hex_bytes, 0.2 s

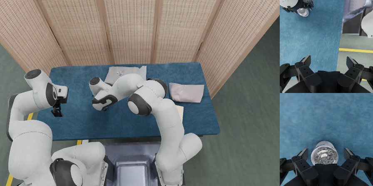R -268 1195 606, 2 100 -1, 30 -2 -95, 85. L -453 913 437, 2 100 -3, 10 -4 -99, 85. Camera 1225, 1 86 52, 100 -1 0

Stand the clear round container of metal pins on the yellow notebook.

80380680A800800800004800800800800800800004
